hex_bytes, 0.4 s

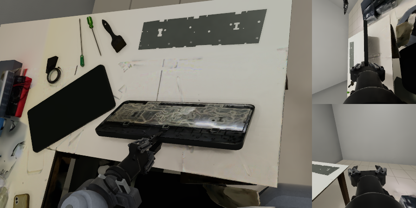R 227 750 390, -5 23 97, 100 0 5, 90. L -356 747 166, 29 70 65, -12 70 -70, 20. Camera 884, -42 85 30, 90 45 0

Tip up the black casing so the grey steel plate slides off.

8008008008008008000008186F77885A88167BDFFF
